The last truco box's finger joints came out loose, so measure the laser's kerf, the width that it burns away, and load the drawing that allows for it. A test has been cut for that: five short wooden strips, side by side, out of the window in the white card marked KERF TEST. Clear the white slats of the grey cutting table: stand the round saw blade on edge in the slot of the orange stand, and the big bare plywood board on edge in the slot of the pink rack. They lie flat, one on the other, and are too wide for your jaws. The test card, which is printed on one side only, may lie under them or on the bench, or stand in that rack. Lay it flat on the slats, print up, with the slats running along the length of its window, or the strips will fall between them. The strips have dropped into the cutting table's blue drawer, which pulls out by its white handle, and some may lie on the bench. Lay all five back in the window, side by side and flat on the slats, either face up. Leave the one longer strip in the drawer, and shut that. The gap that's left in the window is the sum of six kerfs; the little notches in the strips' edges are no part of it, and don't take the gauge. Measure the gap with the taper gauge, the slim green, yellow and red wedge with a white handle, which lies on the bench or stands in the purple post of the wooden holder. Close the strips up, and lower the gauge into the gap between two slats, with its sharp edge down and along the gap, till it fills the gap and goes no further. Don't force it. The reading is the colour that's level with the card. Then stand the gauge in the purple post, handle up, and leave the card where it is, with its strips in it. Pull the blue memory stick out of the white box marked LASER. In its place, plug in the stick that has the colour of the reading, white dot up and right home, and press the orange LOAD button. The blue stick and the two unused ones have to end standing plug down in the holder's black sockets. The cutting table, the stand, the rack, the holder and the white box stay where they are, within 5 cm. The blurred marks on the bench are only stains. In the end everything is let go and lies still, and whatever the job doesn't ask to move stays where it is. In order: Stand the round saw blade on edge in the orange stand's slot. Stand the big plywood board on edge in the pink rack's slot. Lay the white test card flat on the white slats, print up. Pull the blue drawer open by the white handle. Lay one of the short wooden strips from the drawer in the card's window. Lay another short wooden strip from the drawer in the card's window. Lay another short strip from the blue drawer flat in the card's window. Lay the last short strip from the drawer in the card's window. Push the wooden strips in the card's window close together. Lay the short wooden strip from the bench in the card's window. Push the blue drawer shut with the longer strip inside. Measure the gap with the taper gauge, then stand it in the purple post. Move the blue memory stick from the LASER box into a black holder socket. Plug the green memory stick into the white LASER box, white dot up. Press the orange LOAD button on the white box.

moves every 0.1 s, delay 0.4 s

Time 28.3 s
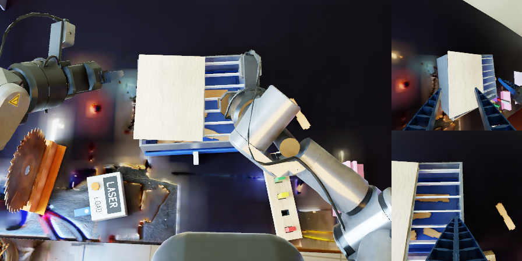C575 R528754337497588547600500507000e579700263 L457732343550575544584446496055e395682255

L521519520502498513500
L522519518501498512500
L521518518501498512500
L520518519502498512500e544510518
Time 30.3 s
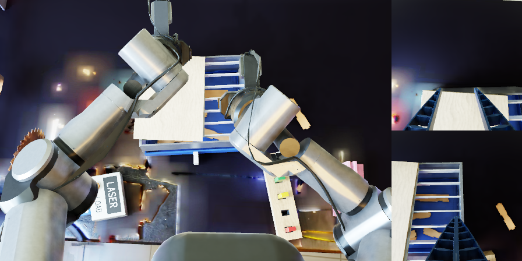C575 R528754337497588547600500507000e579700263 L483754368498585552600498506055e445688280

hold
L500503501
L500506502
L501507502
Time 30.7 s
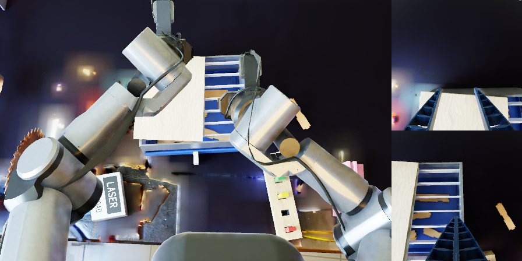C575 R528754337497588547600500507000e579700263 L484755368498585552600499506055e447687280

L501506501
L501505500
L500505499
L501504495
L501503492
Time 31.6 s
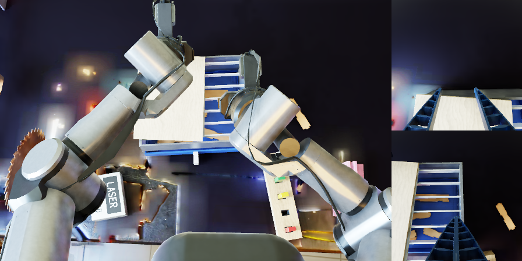C575 R528754337497588547600500507000e579700263 L484758368498585553600499505055e448688280

L501502492
L501502492
L499502492
L498502492
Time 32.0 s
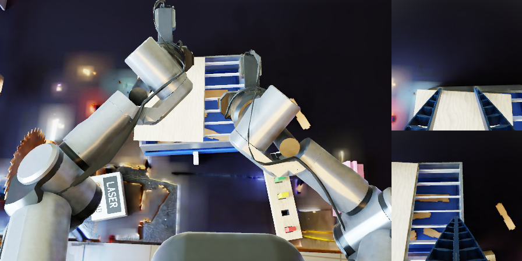C575 R528754337497588547600500507000e579700263 L484758365497585553600500505055e446690278

L498502492
L498502494
L499502497
L498502498
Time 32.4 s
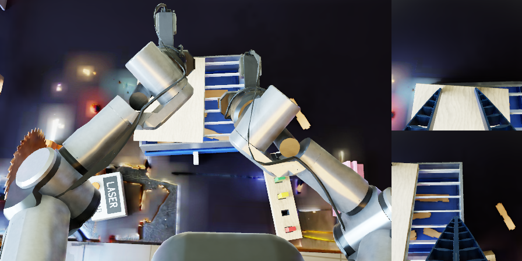C575 R528754337497588547600500507000e579700263 L485758363498585553600499505055e445692277

L498502498
L499502498
L498502498
L498502498
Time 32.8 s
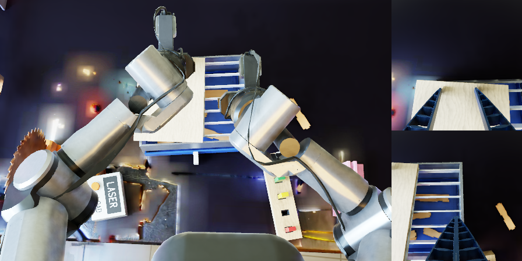C575 R528754337497588547600500507000e579700263 L485758362498585553600499505055e444693276

L498502498
L498502498
L498502498
L499502499
L499502499
L499502499
L499499500
L499496502
L499496508
L499497513
L501497513
L503497509
L503498508
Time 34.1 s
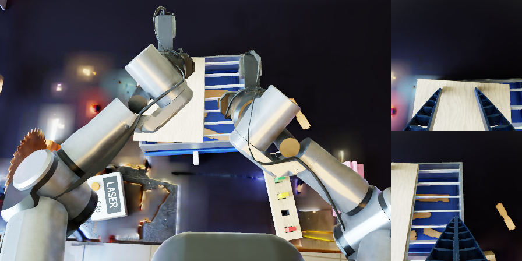C575 R528754337497588547600500507000e579700263 L484758362497585552600500505055e444693277

L503499507
L502499507
L503499507
L504500505
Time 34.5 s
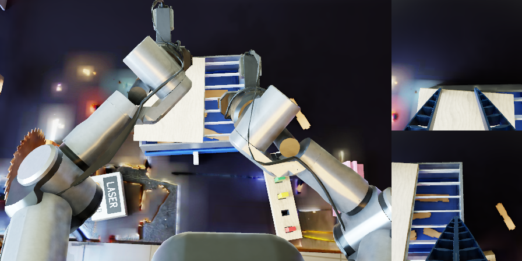C575 R528754337497588547600500507000e579700263 L483758365497585552600500506055e446690278

L504502503
L502502502
L502500501
L503498501
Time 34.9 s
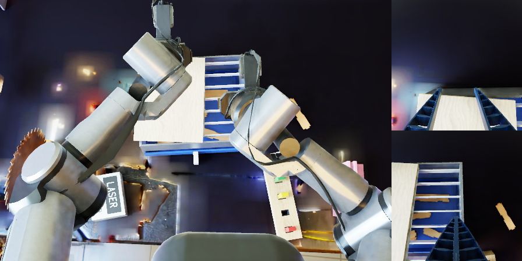C575 R528754337497588547600500507000e579700263 L483758368497585552600500506055e448689279

L503498501
L503498501
L503498501
L502498501
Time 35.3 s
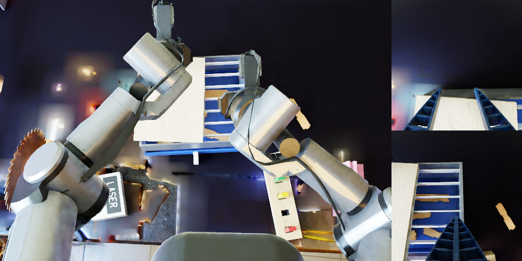C575 R528754337497588547600500507000e579700263 L483759368497585552600500506055e449689279

L502499501
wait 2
L501499499
L501499496
L500499493
L498500492
L499501490
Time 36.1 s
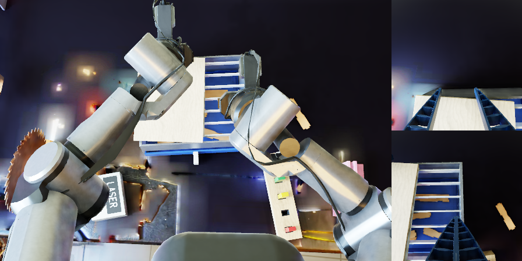C575 R528754337497588547600500507000e579700263 L484759368498585552600499505055e449689279

L499502488
L499502487
L499503486
L499503487
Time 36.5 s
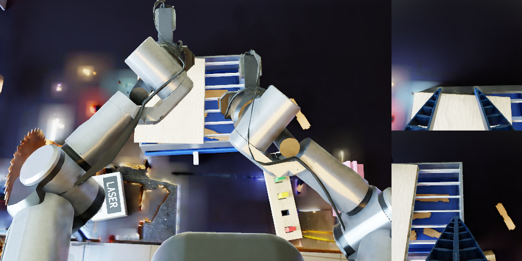C575 R528754337497588547600500507000e579700263 L485758365498585553600499505055e447691278

L499502489
L499502490
L499502494
L499503494
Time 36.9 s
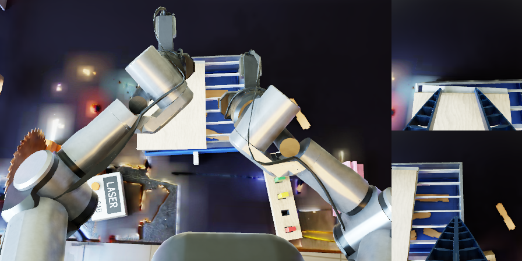C575 R528754337497588547600500507000e579700263 L485758361498585553600499505055e443693276

L499502493e500507495
L499503492e500507494
L500502492
L500502494
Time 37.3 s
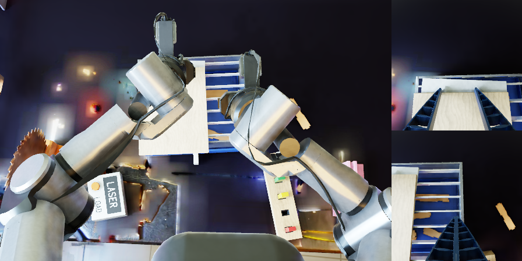C575 R528754337497588547600500507000e579700263 L485758358498585553600499505055e442695275

L499502497
L498502498
L498502498
L499502499
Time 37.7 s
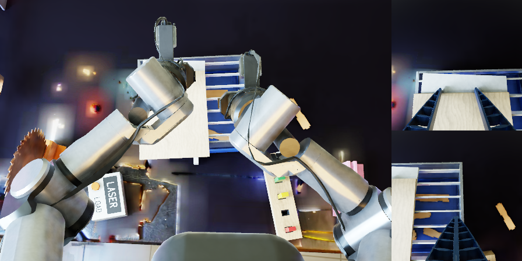C575 R528754337497588547600500507000e579700263 L485758356498585553600499505055e441697273

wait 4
R498489499503502507500 L497488501
R497479497508503514500 L495475503
R498478495509503514500 L482474506
R498483492507502512500 L471480504
R497486494506502511500e505515474 L467488502
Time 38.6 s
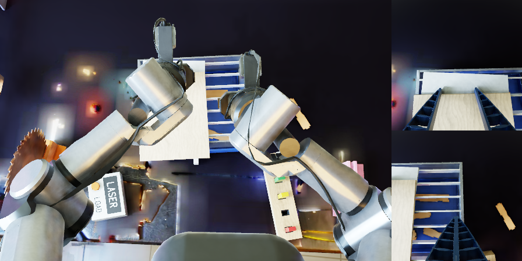C575 R528754337496588548600502506000e580700262 L484758355498585552600500505055e440697273

R496489490505502511528e500520468 L468488501
R491492483504502513528 L466487501
R491493483504502512520 L467488501
R492496484503501512500e495517464 L468488501
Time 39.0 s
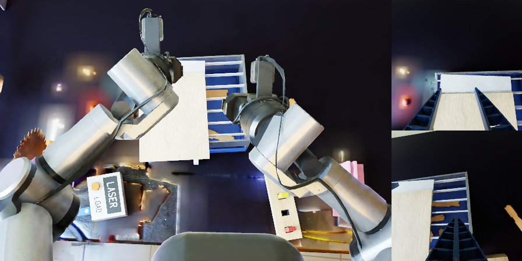C575 R527745336482579558598519504000e586703253 L477751356498585552600500505055e434695274

R492497484502501514500e491518460 L467487501
R493499485501502514500 L467488502
R490499481501501515500 L482493502
R486499475502500518500e492510452 L495496501
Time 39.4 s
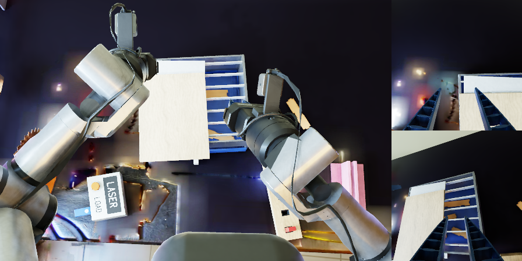C575 R523741330471571564594535505027e587710241 L464746356498585552600499505055e425693272

R486501470502501519500e489508444 L501497501e495493502
R486503469501502520500 L500498501e494492502
R486504470501501519500 L499497502
R487507471501501519500 L500497502
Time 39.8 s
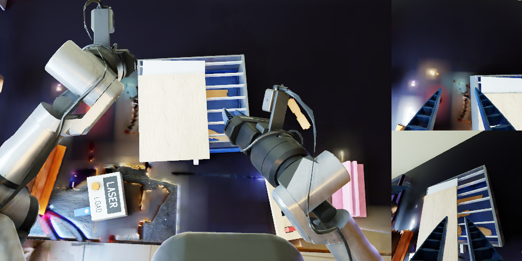C575 R518739324457560567584554506028e585714226 L454743356497585552600500506055e418691270

R489509474501501519500 L500497502
R490512476501501518500 L500497502
R490517477498501517500 L500498502
R489522476494501517500 L500498502
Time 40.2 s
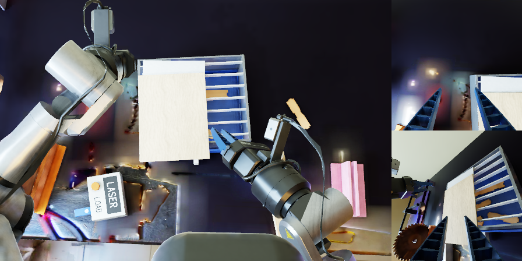C575 R512738313442542570566575509028e584714207 L454744356497586552600500506055e417690270

R491527481493502516500e525490524 L500497502e496493502
R493527488493502516500e523491539 L500498502e495492502
R495519493496500509500 L499497502
R496516496497499506500 L500498501
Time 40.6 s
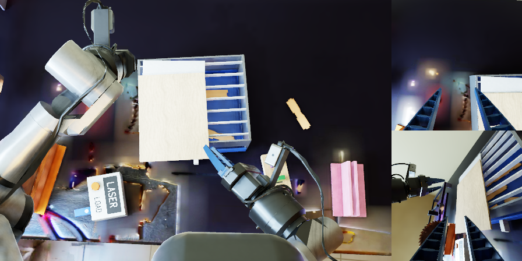C575 R507742304435525572542590508028e591710202 L454743356498585552600499506055e417689270

R497514498497500509500 L500498502
R498516498497500507500 L500498502
R497513498498500505500 L500497502
R498508499499500504500e499500518 L500498501
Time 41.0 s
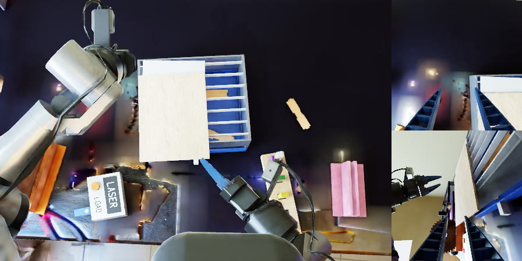C575 R505751300433517572524597499028e598707212 L455743356498585552600499505055e416688271

R496505501499500503500e499500519 L500498501
R495504503499500502500 L500498502
R495504503500500502500 L500498502
R495503503500500503500 L500498501
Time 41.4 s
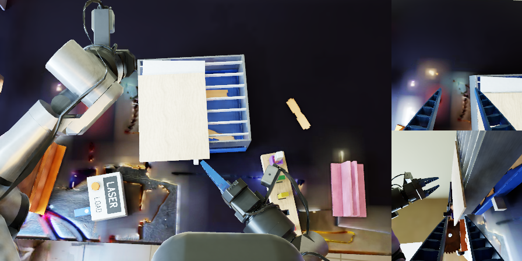C575 R505756299432513572514599495028e598707219 L455743356498585552600499505055e416688271

R495503503499500502500e497500516 L500498501
R494503503499500502500e497500517 L500498502
R495501501 L500498502
R498500501 L500498501
